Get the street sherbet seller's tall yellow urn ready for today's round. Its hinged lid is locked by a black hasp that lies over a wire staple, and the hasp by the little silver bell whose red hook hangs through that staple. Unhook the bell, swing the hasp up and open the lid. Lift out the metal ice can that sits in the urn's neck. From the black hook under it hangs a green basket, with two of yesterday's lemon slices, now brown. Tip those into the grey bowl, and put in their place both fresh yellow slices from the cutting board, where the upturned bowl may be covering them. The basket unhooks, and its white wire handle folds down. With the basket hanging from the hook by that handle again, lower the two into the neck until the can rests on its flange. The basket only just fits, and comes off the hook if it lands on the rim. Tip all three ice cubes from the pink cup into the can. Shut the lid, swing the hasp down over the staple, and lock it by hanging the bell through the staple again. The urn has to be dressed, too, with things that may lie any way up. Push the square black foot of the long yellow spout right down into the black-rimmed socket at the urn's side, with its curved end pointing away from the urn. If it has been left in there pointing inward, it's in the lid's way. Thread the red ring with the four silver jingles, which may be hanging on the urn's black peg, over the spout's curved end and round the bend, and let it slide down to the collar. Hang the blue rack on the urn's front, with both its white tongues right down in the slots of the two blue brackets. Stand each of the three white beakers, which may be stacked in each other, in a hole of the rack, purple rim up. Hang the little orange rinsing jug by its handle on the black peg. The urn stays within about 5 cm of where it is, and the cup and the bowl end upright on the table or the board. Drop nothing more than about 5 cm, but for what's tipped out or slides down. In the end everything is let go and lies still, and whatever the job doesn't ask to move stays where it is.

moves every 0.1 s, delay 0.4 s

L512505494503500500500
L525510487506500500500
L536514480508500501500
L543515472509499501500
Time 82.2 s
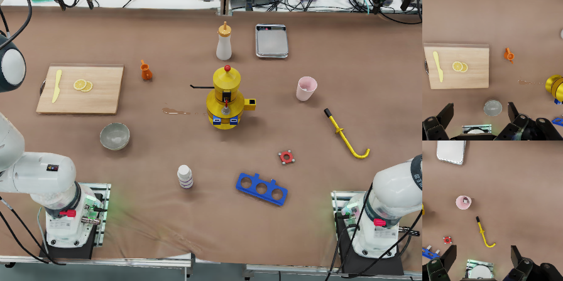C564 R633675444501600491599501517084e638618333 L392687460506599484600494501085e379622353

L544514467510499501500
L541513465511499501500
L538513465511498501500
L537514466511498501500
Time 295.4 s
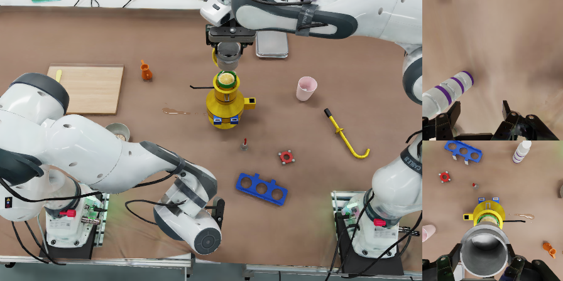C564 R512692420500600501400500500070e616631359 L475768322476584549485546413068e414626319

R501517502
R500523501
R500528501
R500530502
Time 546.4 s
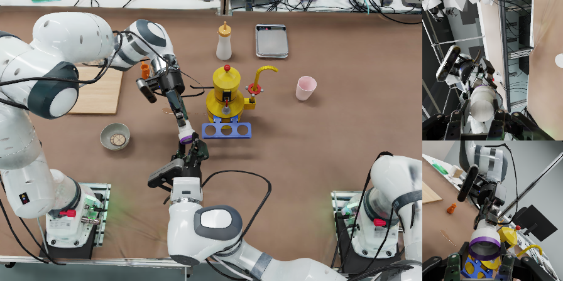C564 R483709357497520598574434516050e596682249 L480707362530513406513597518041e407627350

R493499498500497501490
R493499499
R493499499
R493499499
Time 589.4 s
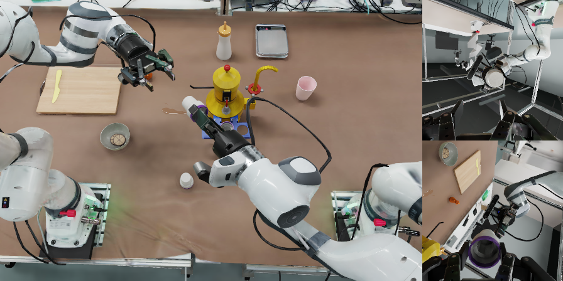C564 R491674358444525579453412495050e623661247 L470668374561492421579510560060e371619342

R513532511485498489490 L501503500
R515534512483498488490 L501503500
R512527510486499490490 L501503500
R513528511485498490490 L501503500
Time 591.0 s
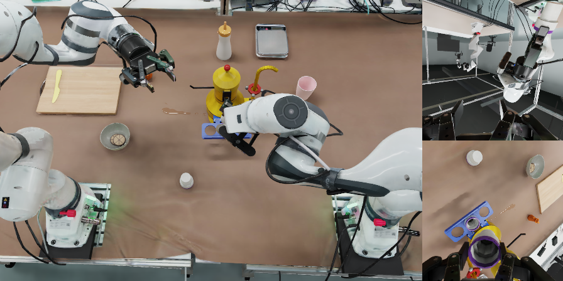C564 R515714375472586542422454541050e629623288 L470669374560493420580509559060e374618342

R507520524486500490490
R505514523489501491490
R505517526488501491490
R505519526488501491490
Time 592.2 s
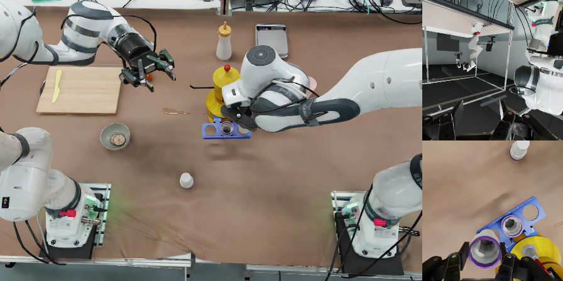C564 R528740384498600501414498552050e621619327 L470669374560492421580509560060e374618342

R493498515504503500490
R493499515504503501490
R492499515504503501490
R491497515504504502490
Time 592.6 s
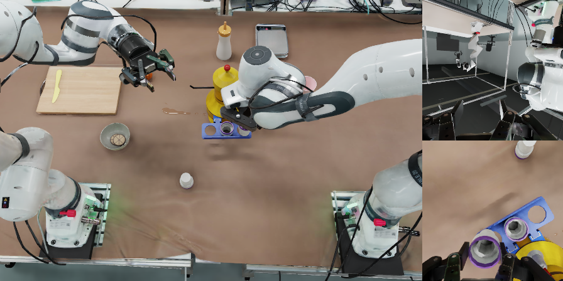C564 R529744385500600497413502550050e620620333 L470669375560492421580509560060e374618342

R490495515504504502490
R490493515505504502490
R490492515505503502490
R490491515505503502490
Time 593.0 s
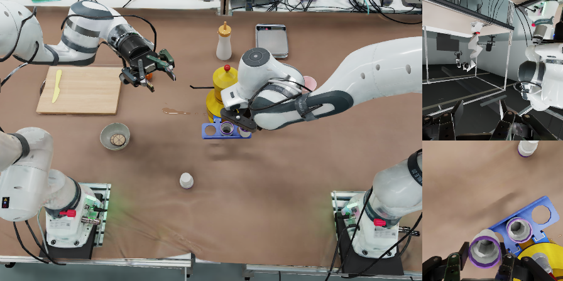C564 R530747385502600497413503550050e620621335 L470669375560492421580509560060e374618342

R490491515505503502490
R490491515505503502490
R490491514505503502490
R490491514504503502490
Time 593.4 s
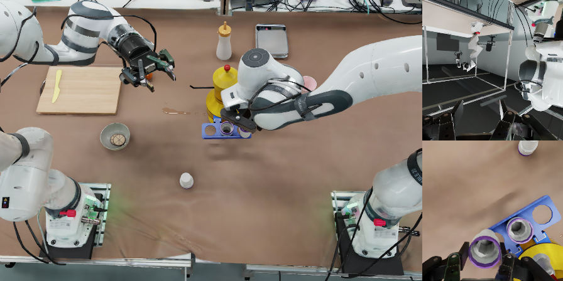C564 R530747385502600496414503550050e619621336 L470669374560492421580509560060e374618342

R490491514504503502490
R490491514504503502490
R490491514504503502490
R490490514504503502490
R491492513504503502490
R494495509503502502490
R497497506
R498498505
R499498505
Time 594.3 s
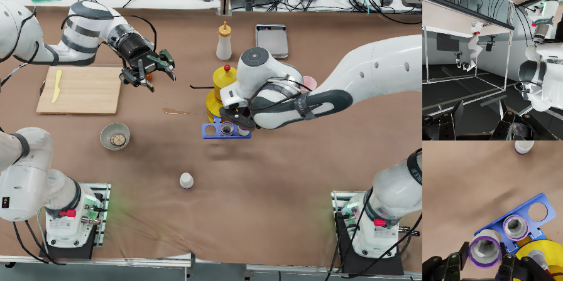C564 R528746387501600498414502551050e619621336 L470669374560492421580509560060e374618342

R499498505
R499498505
R499498505
R499498505
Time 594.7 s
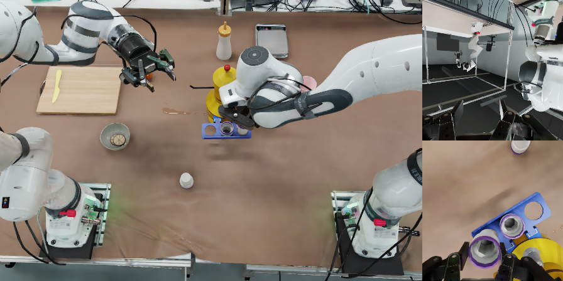C564 R528746387500600499414501552050e619621336 L470669374560492421580509560060e374618342

R499498504
R499499502
hold
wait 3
R500503499
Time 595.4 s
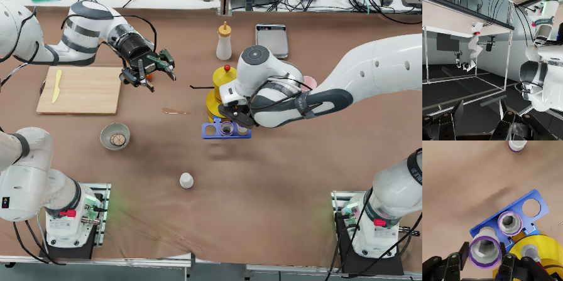C564 R527745389500600501415499552050e620621337 L470669374560492421580509560060e374618342

R501506500501500499490
R501509501
R501511500502500499490
R501512500
R501513499502500500490
R502511498
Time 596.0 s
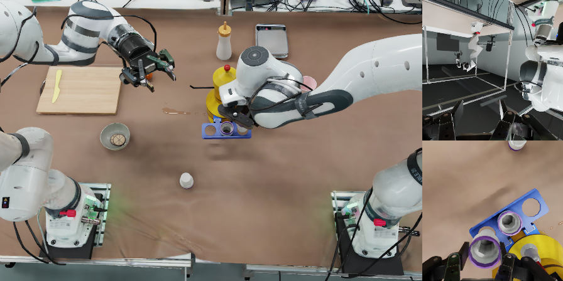C564 R527746389500600502415499553050e619621337 L470669374560492421580509560060e374618342

R503508497
R503505496
R503503497
R503503497
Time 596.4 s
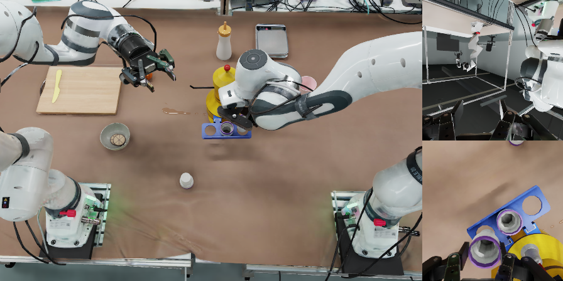C564 R527748390501600504415499553050e619622339 L470669374560492421580509560060e374618342

R503503497
R503503497
R503503497
R503503497
R503502497
R502501498
R502500500
R502499501
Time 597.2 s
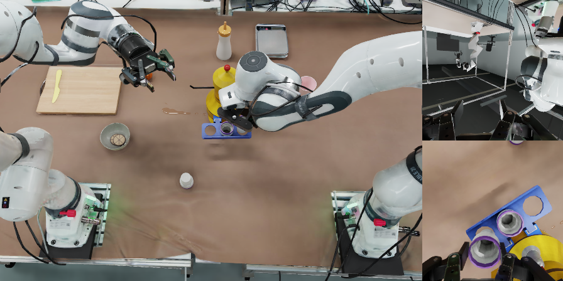C564 R527749390500600504415498553050e619622340 L470669374560492421580509560060e374618342

R502499502
R502499502
R502499502
R502499502
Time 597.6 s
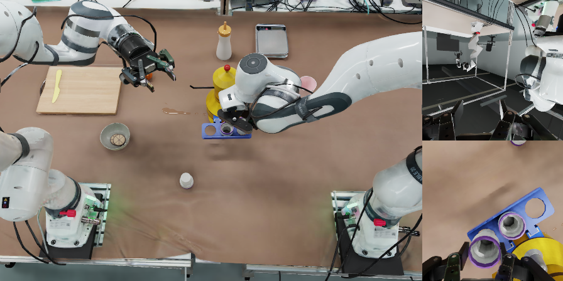C564 R527750389501600504415499552050e619622340 L470669374560492421580509560060e374618342

R502499502
R502499501
R502499501
R502498500
R502498500
R502498500
R502498500
R502498500
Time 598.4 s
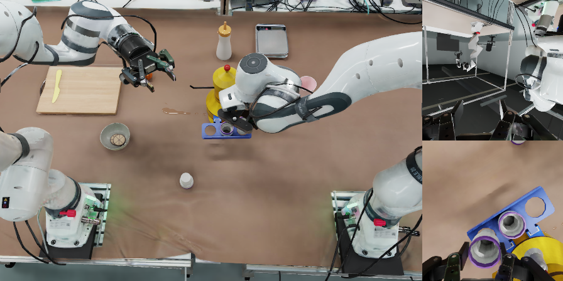C564 R528750389501600504415498553050e619622340 L470669374560492421580509560060e374618342

R501498500
R501498500
R501498500
R502498501
R502498501
R502498501
R501498501
R501498500
R501498500
R501498500
R501498500
R502498501
R502498501
R501498500
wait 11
R500502500
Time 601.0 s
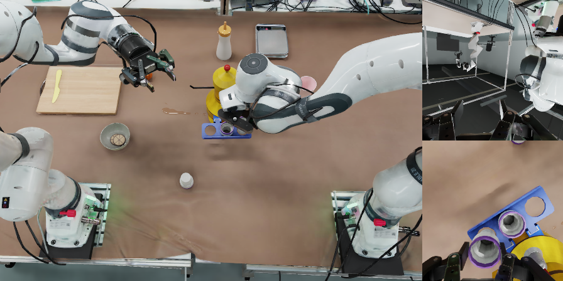C564 R528750389501600505415498552050e619622339 L470669374560492421580509560060e374618342

R500504500501500499490
R500506500
R500507500
R499512501
R498514502
R497517502
R497516501
R497518501
R497519501
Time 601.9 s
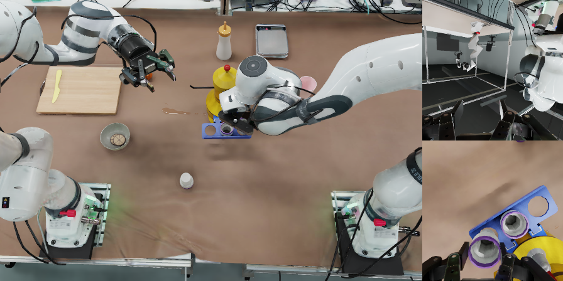C564 R529751389502600506415498552050e619622339 L470669374560492421580509560060e374618342

R498521501
R498522502
R498520501
R498517501
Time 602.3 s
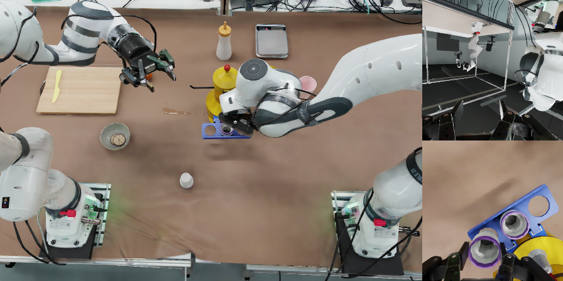C564 R529752389502600508415497552050e618622339 L470669374560492421580509560060e374618342

R498515501
R498513501
R498512501
R498512501
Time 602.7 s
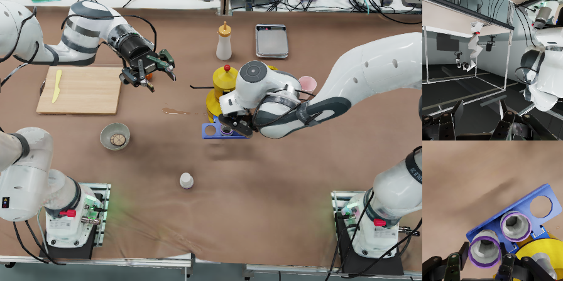C564 R528754389501600507415497552050e618623341 L470669374560492421580509560060e374618342

R498512501
R498511501
R498509501
R499505501
hold
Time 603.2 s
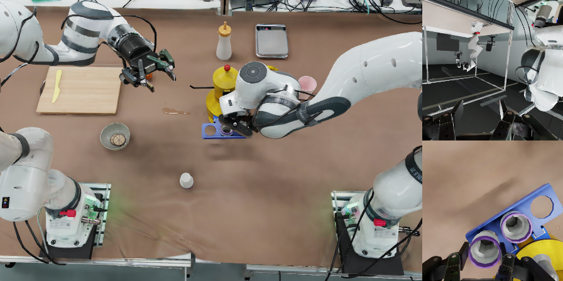C564 R528755389501600507415497552050e618623342 L470669374560492421580509560060e374618342

R499498500
R499497500
R499497500
R499497500
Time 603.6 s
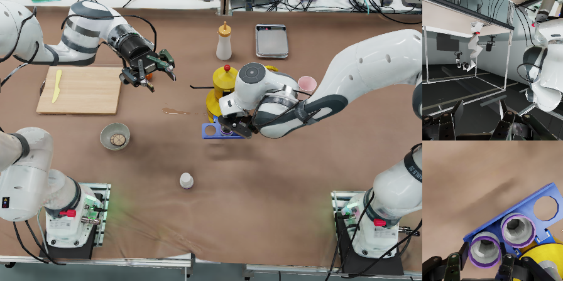C564 R528758389501600505415498552050e617625346 L470669374560492421580509560060e374618342

R499497500
R499497500
R499497500
R499497500
R499497500
R499497500
R499498500
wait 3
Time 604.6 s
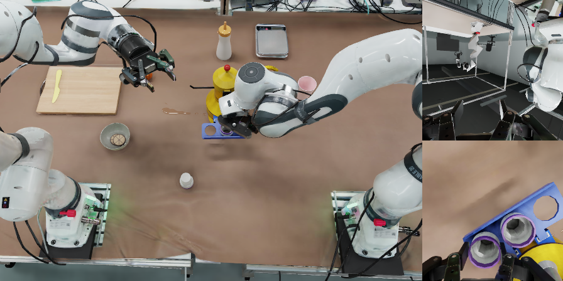C564 R528758390502600505415499552050e617625346 L470669374560492421580509560060e374618342

R499499500500500501514 L501515495505499506500
R499499500500500501512 L503530490510498512500
R500499500500500501512 L500527489509499511500
R500499500500500501509 L496527485510499512500
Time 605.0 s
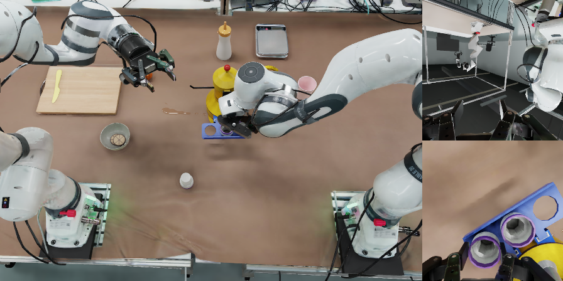C564 R528758390502600505415499552050e617625346 L470669374560492421580509560060e373618342

L494531484512499515500
L494526487510499513500
L495529486511499514500
L495535485512499516500
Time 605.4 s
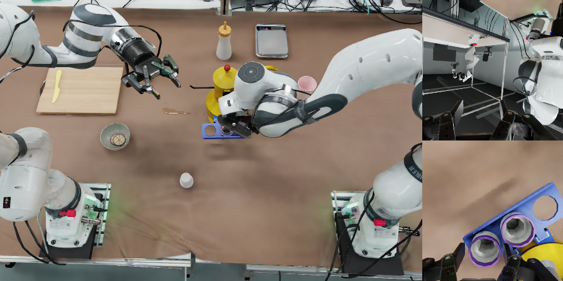C564 R528758390502600505415499552062e617625346 L473677373563504422577510563060e369618341

L495530488509499514500
R499487499 L496533486510499515500
R499475498 L496539486512498517500
R500474498 L495532489510499514500
